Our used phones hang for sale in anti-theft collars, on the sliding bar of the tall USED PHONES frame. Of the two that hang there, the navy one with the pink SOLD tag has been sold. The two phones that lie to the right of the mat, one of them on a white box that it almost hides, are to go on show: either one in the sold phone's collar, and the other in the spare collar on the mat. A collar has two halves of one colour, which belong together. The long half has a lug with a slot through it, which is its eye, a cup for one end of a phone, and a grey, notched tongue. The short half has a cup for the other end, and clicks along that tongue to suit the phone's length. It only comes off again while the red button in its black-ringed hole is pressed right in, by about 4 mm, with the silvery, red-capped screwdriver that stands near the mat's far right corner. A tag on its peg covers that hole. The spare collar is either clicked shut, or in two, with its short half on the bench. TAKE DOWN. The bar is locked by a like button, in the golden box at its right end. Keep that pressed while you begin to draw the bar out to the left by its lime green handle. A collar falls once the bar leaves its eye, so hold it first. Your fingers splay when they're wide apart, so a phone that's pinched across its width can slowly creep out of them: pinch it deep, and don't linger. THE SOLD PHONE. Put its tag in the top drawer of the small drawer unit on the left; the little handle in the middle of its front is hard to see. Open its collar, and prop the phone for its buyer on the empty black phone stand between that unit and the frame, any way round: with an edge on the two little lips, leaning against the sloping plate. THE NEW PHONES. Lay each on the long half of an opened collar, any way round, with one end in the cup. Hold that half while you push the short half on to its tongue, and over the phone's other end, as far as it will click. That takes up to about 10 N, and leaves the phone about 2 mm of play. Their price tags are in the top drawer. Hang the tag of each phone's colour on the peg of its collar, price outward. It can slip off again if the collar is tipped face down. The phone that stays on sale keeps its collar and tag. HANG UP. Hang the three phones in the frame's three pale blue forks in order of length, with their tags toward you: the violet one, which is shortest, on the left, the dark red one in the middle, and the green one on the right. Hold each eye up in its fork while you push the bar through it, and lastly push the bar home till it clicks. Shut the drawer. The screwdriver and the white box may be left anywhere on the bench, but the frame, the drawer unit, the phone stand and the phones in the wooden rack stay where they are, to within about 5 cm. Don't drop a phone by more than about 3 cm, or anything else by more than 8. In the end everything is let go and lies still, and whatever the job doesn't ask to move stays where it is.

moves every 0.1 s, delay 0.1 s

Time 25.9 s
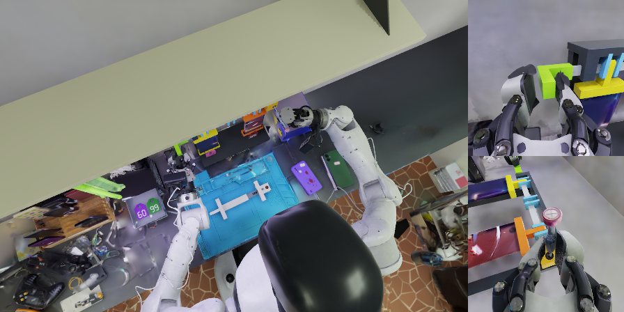C575 R538722344405472484527404510013e632748280 L453720319477472593597499523022e442751184

R499502503 L493499497
R499502503 L493499497
R500502503 L494499497
R499502503 L496499498
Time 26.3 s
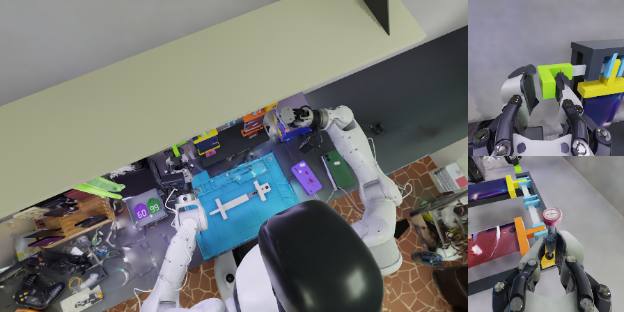C575 R538722344405472484527404510013e632748280 L451720318477472593597499523022e442750183

R499502503 L497499499
R499502503 L498499499
R499502503 L498499499
R500502503 L498499499
R500502503 L498500499
R499502503 L498500499
R499502503 L498499500
R502502498 L498499500500500499519
R504502494 L498499500500500499519
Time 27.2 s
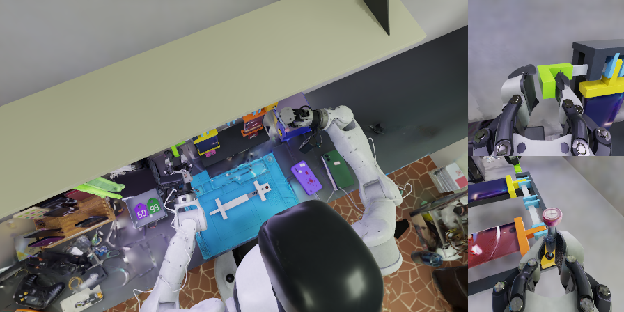C575 R538722344405472485527404510013e633748279 L450720318477472593597499524025e441750182

R508502485 L502501496500500500512
R510502480 L505503492
R511504477499500498490 L510504483
R511506477498500497490 L514506475
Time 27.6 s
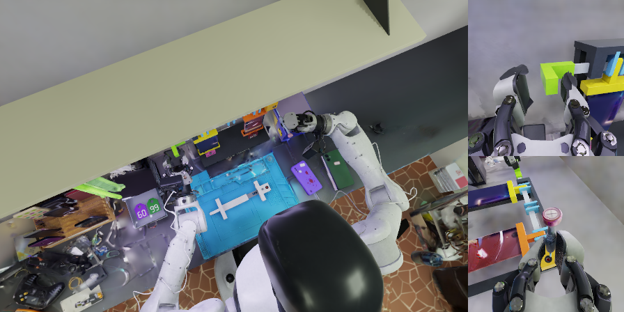C575 R541721338405472485527404510013e638747274 L451721315476472593597498524040e441750180

R509508484496499494490 L513506478
R506510491495498492490 L510505485
R504509496495498491490 L505502493
R503509498495497491490 L503501498
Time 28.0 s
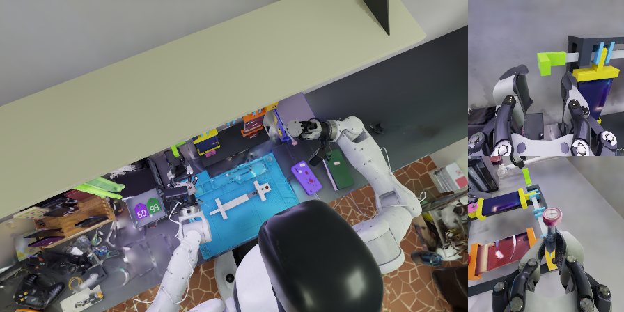C575 R544724332403481484517403517013e645743270 L454723308476472593597498524040e442749174

R503511500494496489490
R504513501492496486490
R505517501489495481490
R506520501487493477490
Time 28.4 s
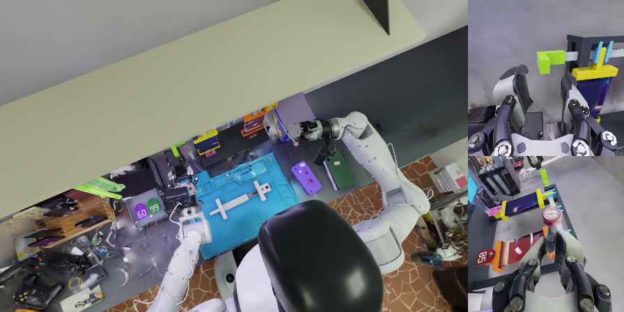C575 R545730332402499479495405530013e648737274 L454723308476472593597498524040e442748174

R507521501486492475490
R508520502486492475490
R508520503486492475490
R507519504486492475490
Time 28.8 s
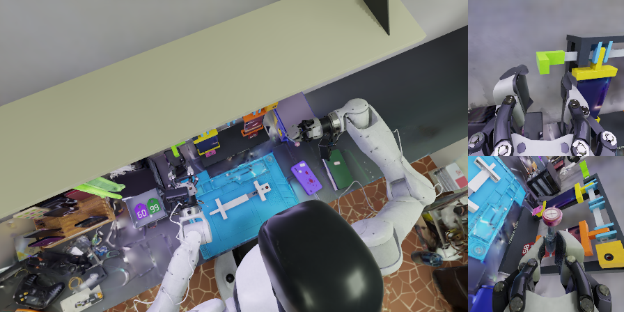C575 R548741331411528464456423547013e647728282 L455723308476472593597498524040e442748174

R507519504487493475490e484476530
R507519503487493475490e485461532
R511522504488494473490
R515526505489494470490
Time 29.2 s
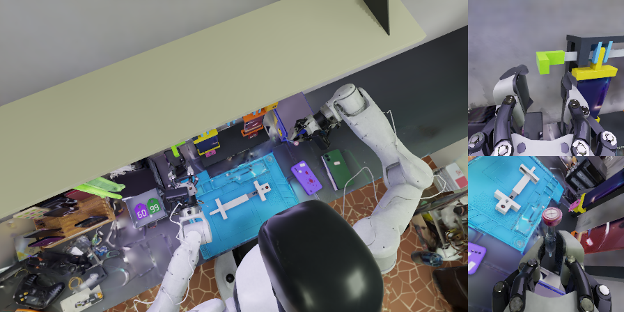C575 R549749331426544449433448553013e641719292 L455723308476472593597498524040e442748174

R523531507491496464490e469424532
R531536510494498458490e456416531
R544541516502502454490e456410521
R556545521509505451490e456409513
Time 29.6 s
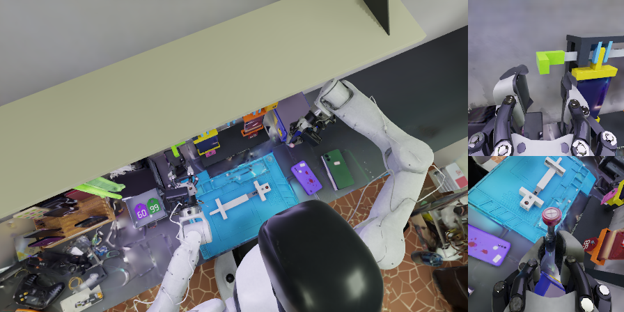C575 R550759329444557439418475551013e633701301 L455723308476472593597498524040e442748174

R567544526519509453490e471414499
R572541527527511457490e487425488
R570536523530511464490e505446481
R560532516530510470490e513465481
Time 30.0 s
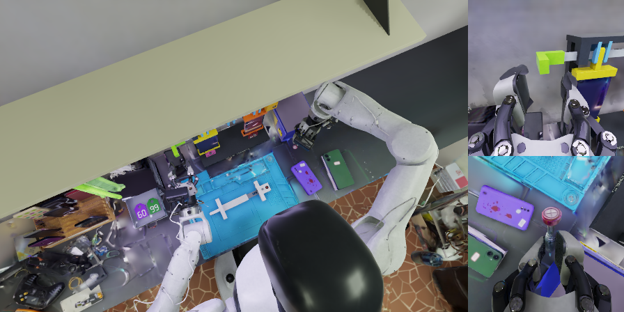C575 R569778337477590462419503558013e625678302 L455723308476472593597498524040e442748174

R548528510527508475490e510476485
R541526506524507478490e502480490
R534526503520505482490e493486496
R526526501514503487490
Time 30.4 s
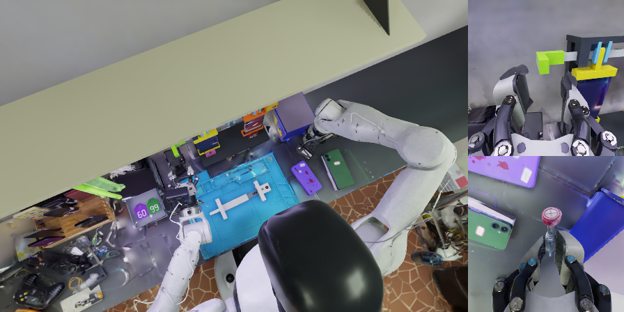C575 R584789343501600495426504567013e626671299 L455723308476472593597498524040e442748174

R515530499507502493490
R508536498503501496490
R505537497
R502535499
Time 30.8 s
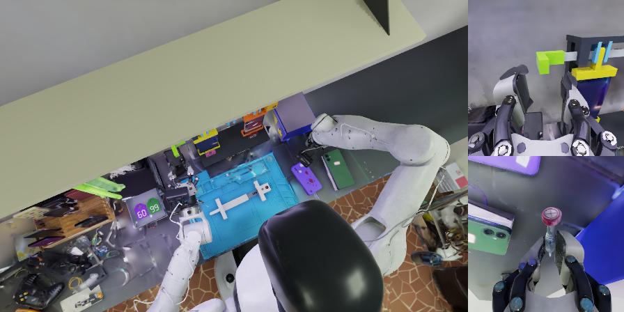C575 R587800343507600502427504569013e623673301 L455723308476472593597498524040e442748174

R502527500
R502519499
R501509500
R501504500
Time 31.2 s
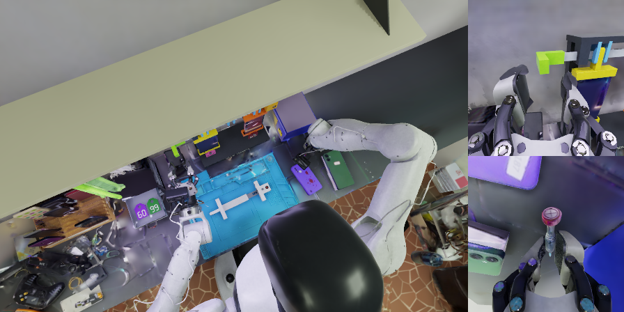C575 R588809343508600502427504569013e620679305 L455723308476472593597498524040e442748174

hold
hold
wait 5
R500500500500500500524
R500500500500500500524
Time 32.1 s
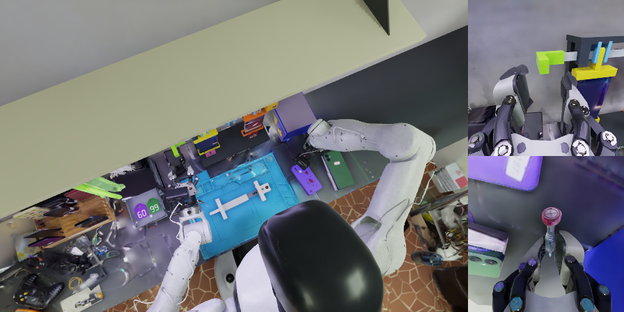C575 R588809343508600502427504568015e619679305 L455723308476472593597498524040e442748174

R500500500500500500518
hold
hold
hold
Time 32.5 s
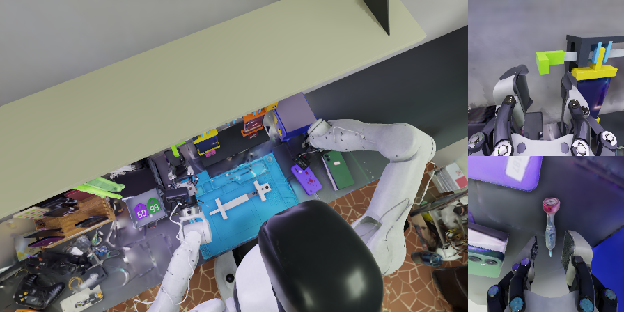C575 R588809343508600502427504568035e619679305 L455723308476472593597498524040e442748174

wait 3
R500495500
R500490500
R501475500
R501464500
R499465499500498501500
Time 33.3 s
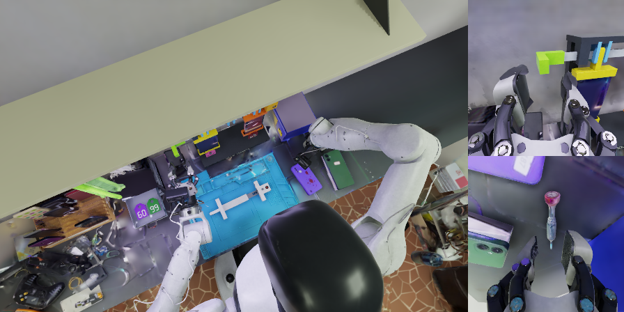C575 R588803343508600501427505568035e621676303 L455723308476472593597498524040e442748174

R499471496499495501500
R500482492497492500500
R498489491497490500500
R499495488496489501500e491487497
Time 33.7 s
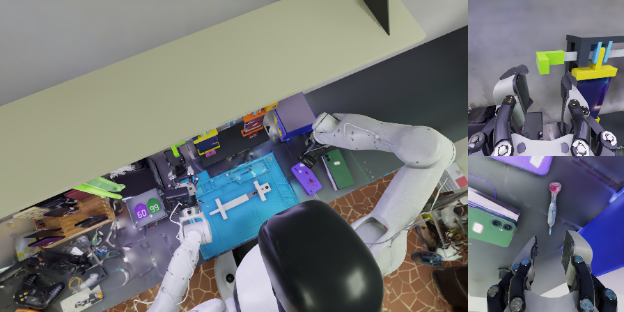C575 R587793340508600499420507559035e624669299 L455723308476472593597498524040e442748174

R499498488496489501500e487487498
R501500489496488499500
R499502487495488500500
R498504483494484500513
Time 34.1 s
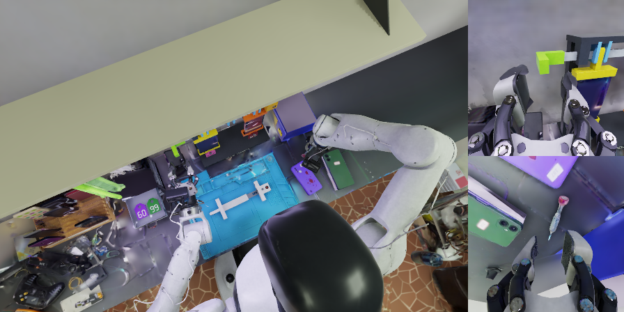C575 R586793335507600495411508546035e621666298 L455723308476472593597498524040e442748174

R498506479493480500513e488495502
R497507474491476501522e485496503
R498508471490473500515
R498508469490472500522
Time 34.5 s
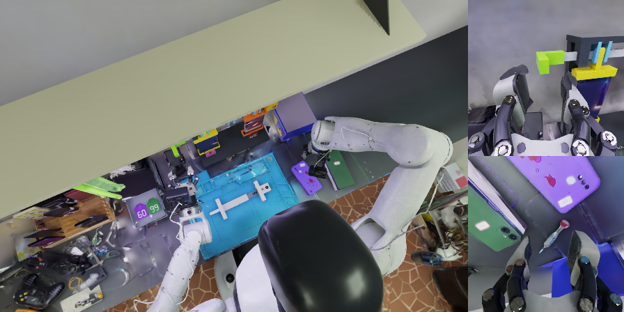C575 R584795326508599487401510514056e617664299 L455723308476472593597498524040e442748174

R497508469490472500515
R497508470490472500522
R497509470490472500515
R497507475491477500516
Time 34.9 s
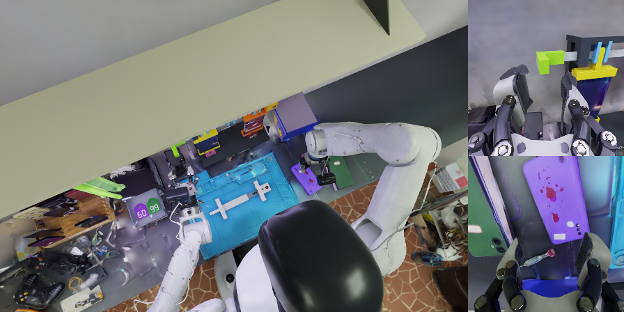C575 R583798311516596477406507466086e609664301 L455723308476472593597498524040e442748174

R497505479493481500509
R498504486495486500509
R498503488496490500505e496504503
R499502494498495500500e501503502
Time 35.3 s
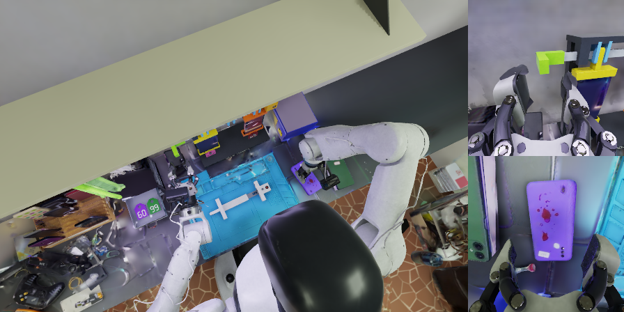C575 R583799305521594474415504447097e604665302 L455723308476472593597498524040e442748174

R499501497
hold
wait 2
R500506498
R501513498
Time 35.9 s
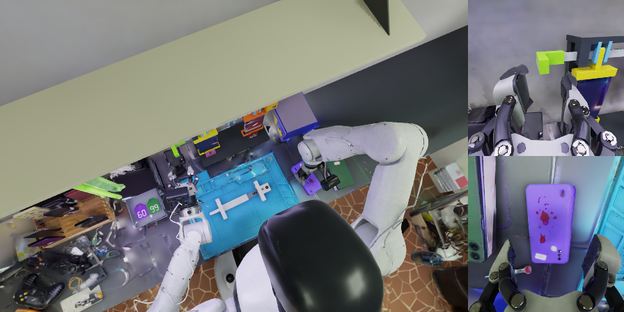C575 R582800303522594473417503444098e604667304 L455723308476472593597498524040e442748174

R502522498
R502527499
R501523498
R501517499
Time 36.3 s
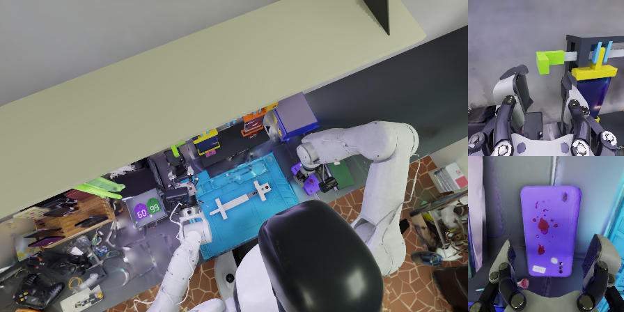C575 R583808303522594473417503445098e602672306 L455723308476472593597498524040e442748174

R500508500
R500503501
R499500502500500501463
R499500501500500501463
